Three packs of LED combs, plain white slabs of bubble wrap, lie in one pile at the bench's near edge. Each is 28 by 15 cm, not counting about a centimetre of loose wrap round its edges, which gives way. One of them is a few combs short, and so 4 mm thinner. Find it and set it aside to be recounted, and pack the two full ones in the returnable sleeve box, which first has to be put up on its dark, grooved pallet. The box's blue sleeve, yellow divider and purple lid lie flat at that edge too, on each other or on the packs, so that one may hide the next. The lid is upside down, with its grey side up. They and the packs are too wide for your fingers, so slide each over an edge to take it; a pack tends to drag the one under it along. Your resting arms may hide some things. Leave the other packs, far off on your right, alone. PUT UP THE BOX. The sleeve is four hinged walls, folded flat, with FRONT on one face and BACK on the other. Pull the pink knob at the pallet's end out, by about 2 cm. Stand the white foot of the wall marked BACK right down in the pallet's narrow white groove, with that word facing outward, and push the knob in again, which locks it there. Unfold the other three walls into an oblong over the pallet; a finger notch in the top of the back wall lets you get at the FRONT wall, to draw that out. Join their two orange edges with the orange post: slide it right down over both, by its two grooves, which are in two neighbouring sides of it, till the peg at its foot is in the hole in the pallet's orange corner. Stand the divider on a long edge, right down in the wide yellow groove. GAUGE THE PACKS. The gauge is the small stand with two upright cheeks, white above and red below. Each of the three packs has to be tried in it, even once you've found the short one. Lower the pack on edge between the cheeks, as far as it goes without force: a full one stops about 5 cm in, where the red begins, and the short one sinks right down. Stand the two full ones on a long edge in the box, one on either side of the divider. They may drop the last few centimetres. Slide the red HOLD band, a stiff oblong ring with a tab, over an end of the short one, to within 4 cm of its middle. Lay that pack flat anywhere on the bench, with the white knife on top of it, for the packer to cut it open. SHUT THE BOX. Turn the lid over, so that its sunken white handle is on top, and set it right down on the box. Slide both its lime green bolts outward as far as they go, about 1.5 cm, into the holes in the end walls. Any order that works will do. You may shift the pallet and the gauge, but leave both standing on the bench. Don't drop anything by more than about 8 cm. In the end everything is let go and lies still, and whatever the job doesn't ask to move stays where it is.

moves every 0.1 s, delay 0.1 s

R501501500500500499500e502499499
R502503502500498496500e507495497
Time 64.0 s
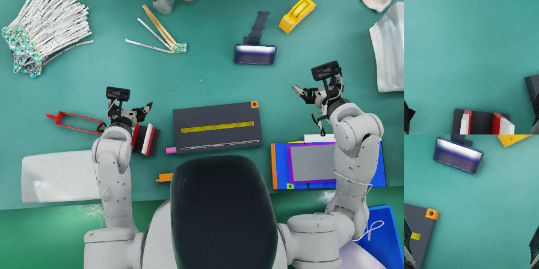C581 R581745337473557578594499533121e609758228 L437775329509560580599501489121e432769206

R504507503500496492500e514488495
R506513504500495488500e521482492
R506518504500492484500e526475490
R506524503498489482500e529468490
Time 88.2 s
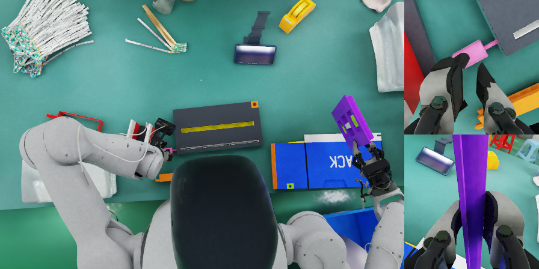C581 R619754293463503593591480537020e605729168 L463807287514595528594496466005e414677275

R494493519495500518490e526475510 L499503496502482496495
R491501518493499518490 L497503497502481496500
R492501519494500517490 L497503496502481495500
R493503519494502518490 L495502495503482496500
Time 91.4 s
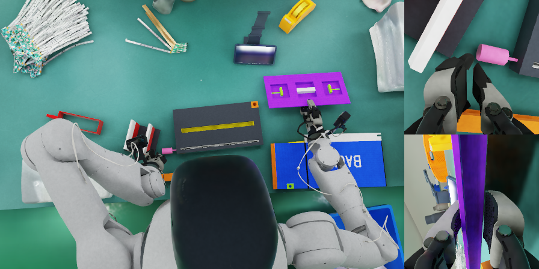C581 R600809334496538593502593462023e620746208 L454805283499588548593483532000e411687276

R499496502485499500527 Le510495503
R499498501485499499514
R500500496484499499516e506494506
R500498492485499500510e505494504
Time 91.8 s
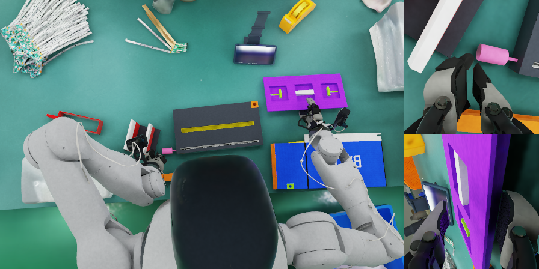C581 R599810333496559580504581441053e623742211 L454805283499587548593483532000e412686277

R500497495492500500506
R500498495496500499506 Le509496503
R499501492495500500506 Le509496503
R500501493496499500500
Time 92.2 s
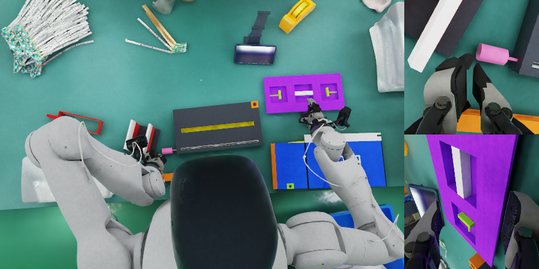C581 R600809331497567574503574433063e624741212 L454805283499587548593483532000e414685277

R500501493496499499500
R500502492496500500500
R499501493496500500500
R500501493496499500500
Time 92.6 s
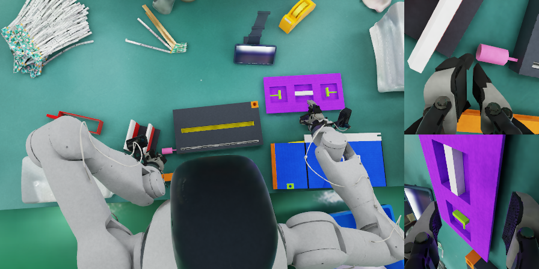C581 R600810328497570571504571430064e624739211 L454805283499588548593483532000e414685277

R500500496 Le508497502
R500501497 Le507497502
R499502498
R499501499
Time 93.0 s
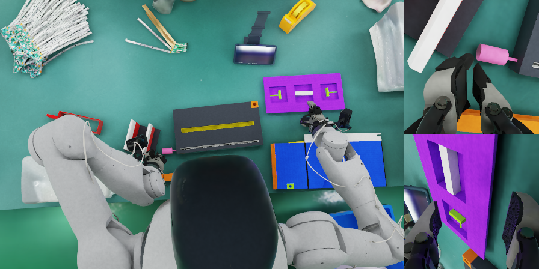C581 R600809327496571570504570429064e625739211 L454805283499588548593483532000e416684278

hold
hold
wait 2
R499483490501501500500
R499466481503501500500
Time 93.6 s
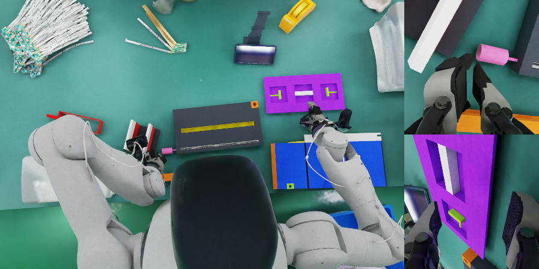C581 R600807326497571570503570429064e625737208 L454805283499587548593483532000e416684278

R500474472506500501500
R502491464507501503500
R503502457506502504500
R503502472504502502500
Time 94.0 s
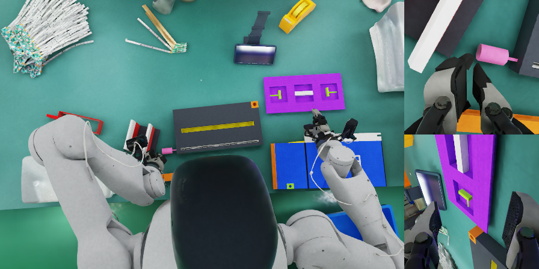C581 R600799314494563577501578437064e624731195 L454805283499587548593483532000e416684278

R505499473502502502500
R507492470504501503500
R509492463504501503500
R508497474
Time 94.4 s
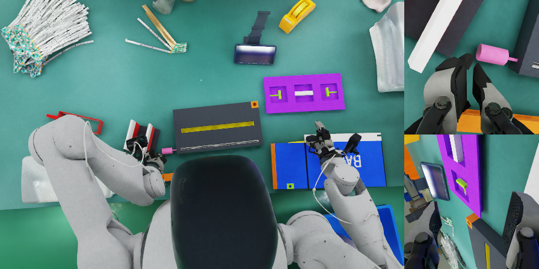C581 R602797303492559580497581441064e619727182 L454805283499588548593483532000e416684278

R509494475
R510488471501501501500
R513487465501501502500
R510492476
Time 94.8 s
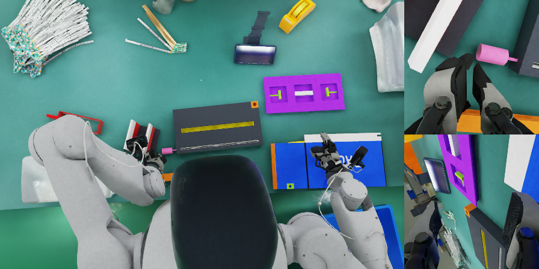C581 R605793292490558581495581442064e614720172 L454805283499588548593483532000e416684278

R511491477
R510486473
R514484466499501500500e483467481
R510490477e490475489
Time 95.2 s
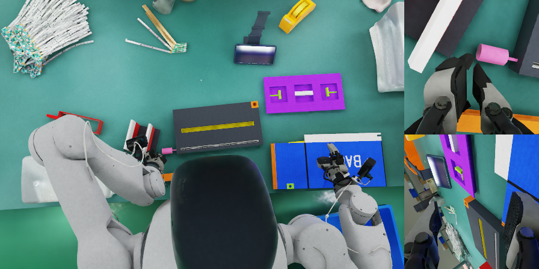C581 R608789284490557581494581442064e608713165 L454805283499588548593483532000e416684278

R511485470496500499500
R513474460496499500500
R519467453494500500500
R519465454492500500500
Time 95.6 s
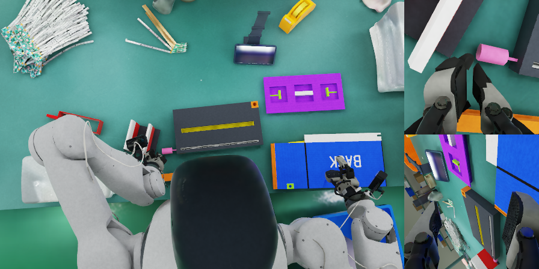C581 R613779269487562578494578437064e599697158 L454805283499588548593483532000e416684278

R517459459489499499500
R515455463488499499500
R513451476485499500500
R512450486482500500500e490446520
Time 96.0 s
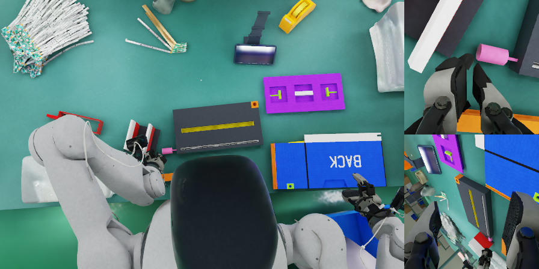C581 R619762255485574566493565425064e590678158 L454805283499588548593483532000e416684278

R508459504481498499505e507452528
R507471514480498498505
R503485526481496498500
R502495532481495497500
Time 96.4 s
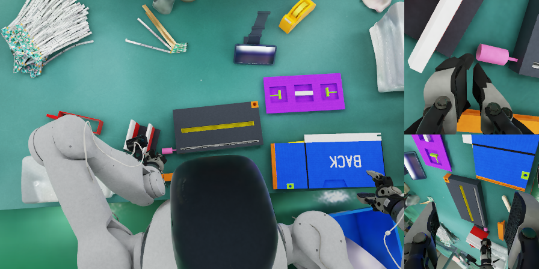C581 R621749259485589543494543410069e595662170 L454805283499588548593483532000e416684278

R498507534482494496500
R497514535483494496500e534471568
R495511523489496498500e515470557
R498517517489496497500
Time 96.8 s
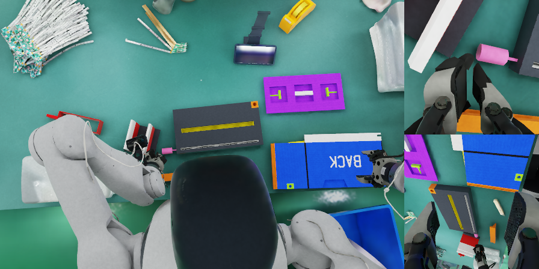C581 R619752272487597522501523403069e607655192 L454805283499588548593483532000e416684278

R499522521487496496500
R495524524488496497500e515492563
R495527522490496498500e507491565
R500531517488497496500
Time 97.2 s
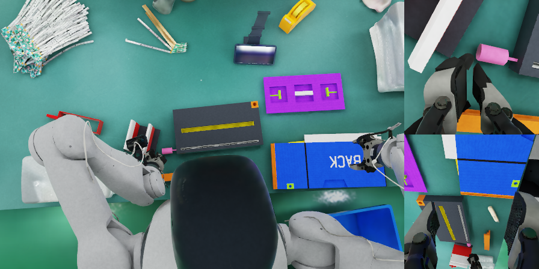C581 R618761280492599507506508400069e612652213 L454805283499588548593483532000e416684278

R498533518489498497500
R497522512493498499500e498501545
R499523510494499499500e491500547
R504528511492500496500
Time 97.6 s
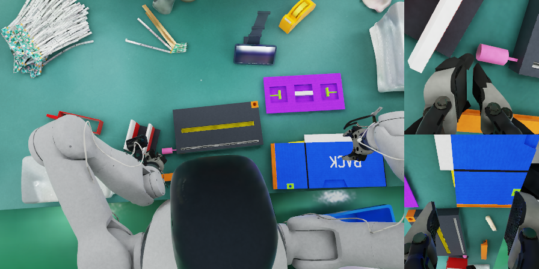C581 R617770286494600497507497400069e613653231 L454805283499588548593483532000e416684278

R502535513491500497500
R500524508494500499500e493510539
R501524506495500499500e488509538
R505529508494501496500
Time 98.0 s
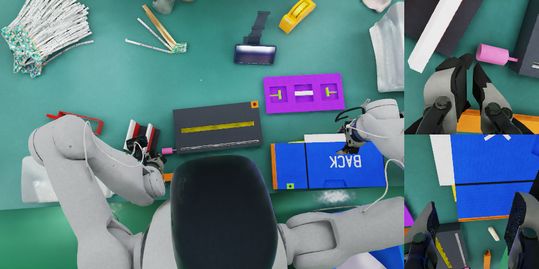C581 R617782290497599487506487401069e611659249 L454805283499588548593483532000e416684278

R504534509494501497500
R502525507496500498500
R500521504497501499500e489513526
R499519505e486511526
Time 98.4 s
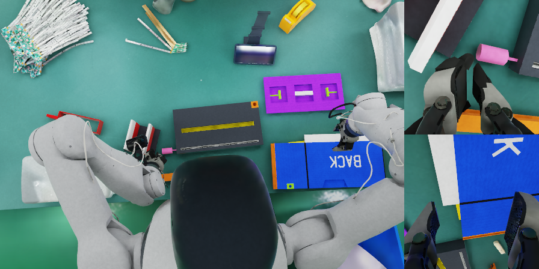C581 R617793293499598482503482402069e608665261 L454805283499588548593483532000e416684278

R502517504497499498500
R501514503498500498500
R499512504
R499509503499500499500
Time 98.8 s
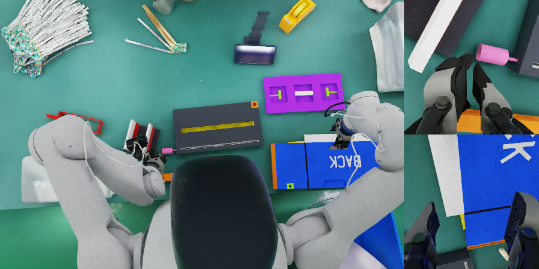C581 R618799294501598479502479402069e605669267 L454805283499588548593483532000e416684278

R500507503e491506512
R500506503e490505512
R502506502
R501506502499500500500
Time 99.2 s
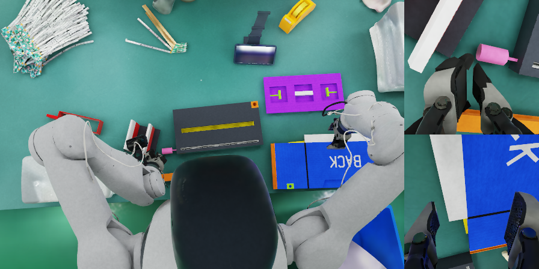C581 R618801295501598478502478402069e602672271 L454805283499588548593483532000e416684278

R500506503
R499504503e493504508
R499502501e493501506
hold
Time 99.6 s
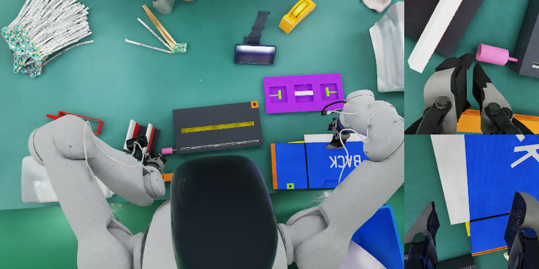C581 R617803295500597478502478403069e601673273 L454805283499588548593483532000e416684278

hold
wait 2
R501514501500499499500
R501527501
R499527499
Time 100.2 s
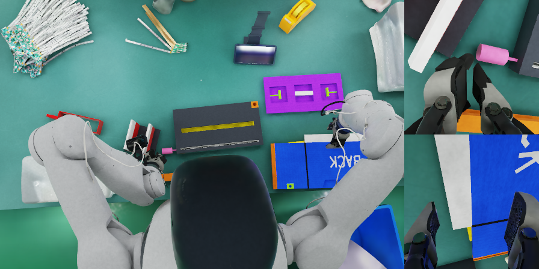C581 R618808296502598478503478402069e601676274 L454805283499588548593483532000e416684278

R499521498
R499511495
R499504490
R499501481
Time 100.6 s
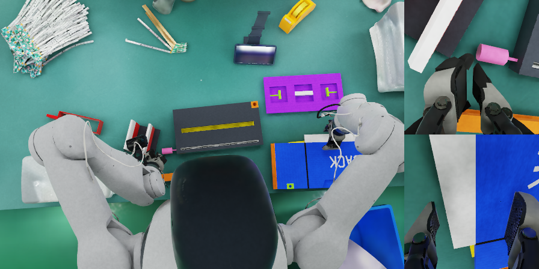C581 R618813295502597478503478403069e601680276 L454805283499588548593483532000e416684278

R500500476
R499499475
R499499478
R500477487500500501500
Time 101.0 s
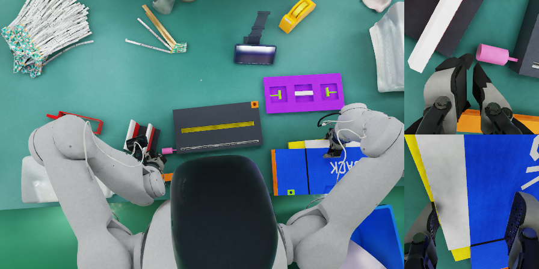C581 R618813287502598478503478402069e603677273 L454805283499588548593483532000e416684278

R500454494501500501500
R501443494505500502500
R500443487506499503500
R501445480508500504500
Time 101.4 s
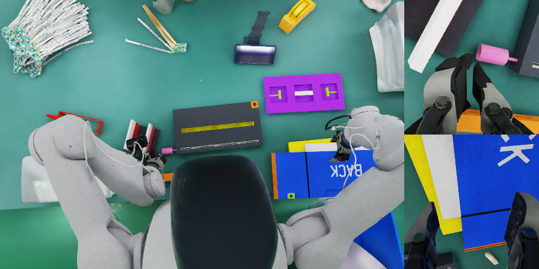C581 R618794281499598481504481402069e602661261 L454805283499588548593483532000e416684278

R501446479510500503500
R503448473511500503500
R504450471513500503500e484463433
R505454466516502503495e480469427
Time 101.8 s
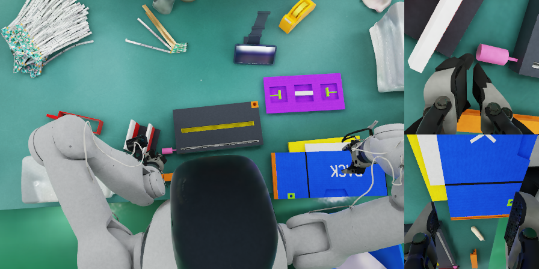C581 R620773271494600496507496400069e598645239 L454805283499588548593483532000e416684278

R504457464518502503495
R502464463519503503495
R502470464520503503500
R499479465519503502500
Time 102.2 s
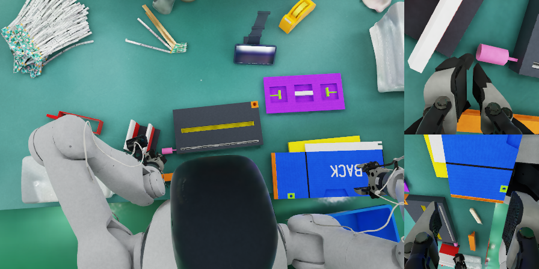C581 R622759256488597522506523403063e590637213 L454805283499588548593483532000e416684278

R498485468519504502500
R495493470520504502500
R496498471520504502500
R492505474519503502495
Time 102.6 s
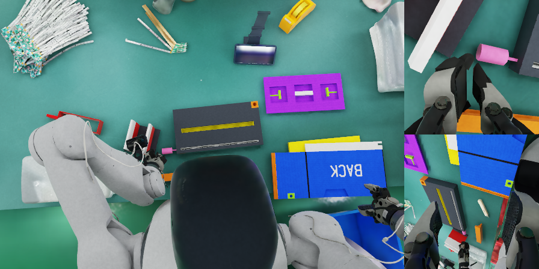C581 R621755246486589544503545411063e584639195 L454805283499588548593483532000e416684278

R493509476519504501495
R491516478520504502495
R490522479520504502500
R488529485518504502500
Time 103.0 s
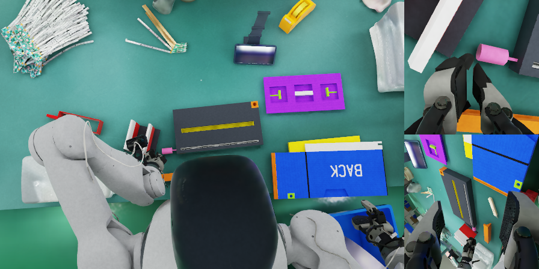C581 R618760234487570570499570429057e585650177 L454805283499588548593483532000e416684278

R488532489517504501500
R490525494513503501500
R491527497511503501500
R490531499511502499500
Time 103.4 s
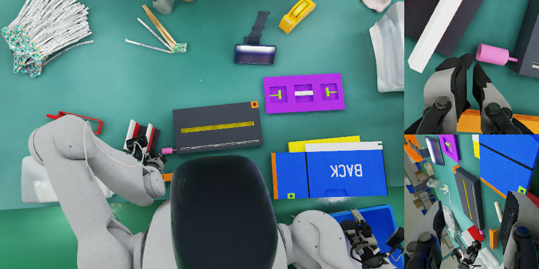C581 R615771231490556582497583444057e589666164 L454805283499588548593483532000e416684278

R488535500512502500500
R492521501508501501500e493539479
R494522504507501500500e488541481
R495528505509502497500
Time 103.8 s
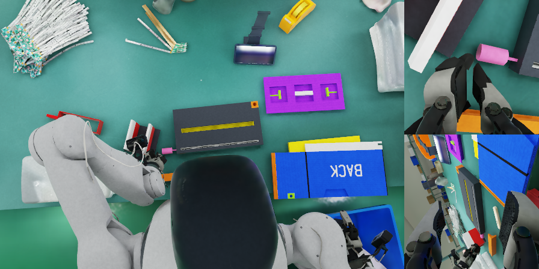C581 R611782230491546588496589454057e589682156 L454805283499588548593483532000e416684278

R492535507511502498500
R494523505507501499500
R495523508506502499500e481543491
R494529510507502498500e475552493
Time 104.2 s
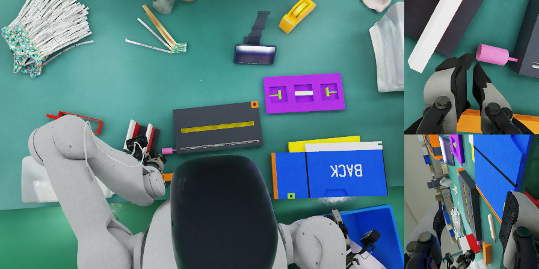C581 R608793232492536593498593463057e586700152 L454805283499588548593483532000e416684278

R494532511508503498500
R495522509506502498500
R496518508505502499500e482533502
R496517508504502499500e479532503
